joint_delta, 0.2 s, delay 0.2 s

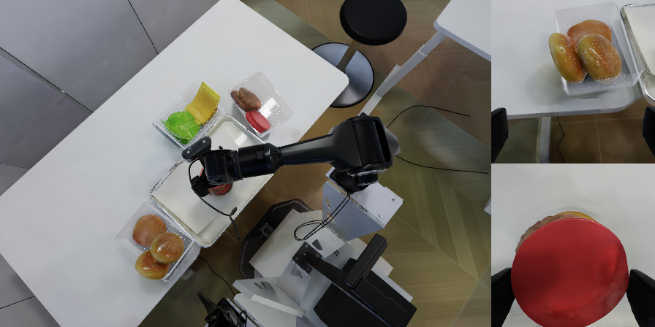R joints 50 108 -92 -8 68 62, 288 14 104, 21 4 -98, -16 -98 -8, 82. L joints -6 -1 -27 5 69 -6, 94 293 155, 80 4 -60, 0 -100 -7, 100. Camera 143 42 745, 16 -17 -97, -73 -68 0

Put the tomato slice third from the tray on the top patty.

R523510485464509456497
